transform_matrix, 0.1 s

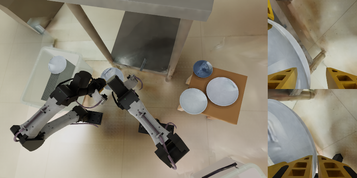R 194 7 365, 37 45 -81, -52 -63 -58, 4. L 187 98 361, 40 -36 -84, -61 58 -54, 36. Camera 31 -214 1126, 21 17 -96, 17 -98 -14
right matrix: 0.769 -0.522 0.369 0.194 -0.639 -0.625 0.448 0.007 -0.003 -0.580 -0.814 0.365; gripper: 0.004
left matrix: -0.686 -0.607 0.401 0.187 -0.728 0.584 -0.360 0.098 -0.016 -0.539 -0.842 0.361; gripper: 0.036

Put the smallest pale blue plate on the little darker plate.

right matrix: 0.770 -0.520 0.369 0.194 -0.638 -0.627 0.448 0.007 -0.001 -0.581 -0.814 0.365; gripper: 0.000
left matrix: -0.670 -0.620 0.408 0.179 -0.742 0.574 -0.346 0.113 -0.020 -0.534 -0.845 0.382
